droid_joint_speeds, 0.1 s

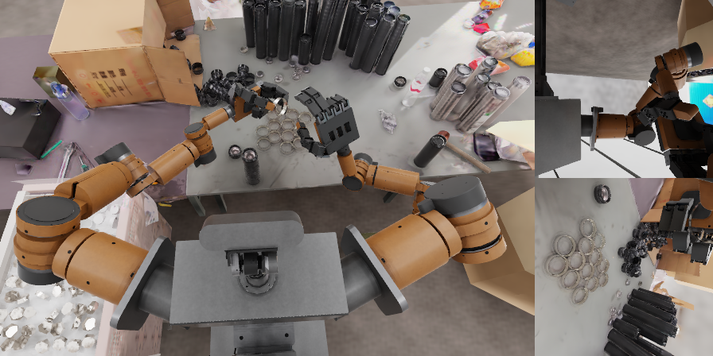R joints 125 -71 34 70 -123 -74 -38, 487 -169 415, 69 55 -46, -66 23 -72, 85, tips -93 -67 155, -127 -154 154, -104 -175 151, -37 -90 43, -19 -109 35. L joints -141 -88 -55 40 -147 -13 -149, 548 -84 385, -71 -69 14, 46 -61 -64, 50, tips -95 71 151, -114 137 147, -81 146 151, -37 91 43, -18 109 35. Camera -181 -25 1251, 45 -1 -89, -5 -100 -2

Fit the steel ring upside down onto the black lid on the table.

[0.00, 0.00, 0.00, 0.00, 0.00, 0.00, 0.00, 0.44, 0.000, 0.000, 0.000, 0.000, 0.000, 0.000, 0.000, 0.000, 0.000, 0.000, 0.000, 0.000, 0.000, 0.000, 0.000, 0.09, 0.00, -0.20, -0.06, 0.22, -0.17, 0.62, 0.68, 0.000, 0.000, 0.000, 0.000, 0.000, 0.000, 0.000, 0.000, 0.000, 0.000, 0.000, 0.000, 0.000, 0.000, 0.000]
